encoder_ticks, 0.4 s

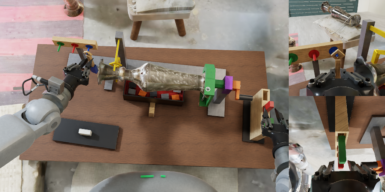R joints -91 18 11 117 -114 -9 -36, 417 -374 310, 83 -6 -55, 7 100 -1, 34. L joints 24 -28 47 -93 -68 -6 -14, 581 244 304, 83 -30 -47, -34 -94 0, 12. Camera 135 35 1289, 31 1 -95, 4 -100 0
1018,2256,2171,3378,751,1941,1639,34,2317,1734,2580,992,1270,1980,1887,12

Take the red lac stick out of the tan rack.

1079,2305,2150,3332,738,1981,1670,0,2306,1707,2577,1033,1270,1985,1903,0
